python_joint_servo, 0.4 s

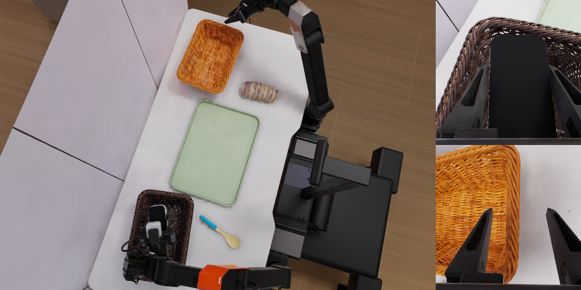R joints -39 125 -107 37 41 -13, 449 -550 120, 72 22 -66, -7 -92 -38, 51. L joints 9 123 -111 49 -53 63, 459 263 148, 36 -75 -56, -91 -40 -5, 57. Camera 282 225 1260, 5 -23 -97, -96 -29 2
right.servo_j([-0.684, 2.185, -1.874, 0.648, 0.707, -0.225])
right.gripper.move(0.051)
left.servo_j([0.151, 2.152, -1.932, 0.856, -0.928, 1.101])
left.gripper.move(0.057)

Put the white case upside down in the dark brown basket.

right.gripper.move(0.050)
left.servo_j([0.147, 2.163, -1.613, 0.528, -0.933, 1.095])
left.gripper.move(0.042)
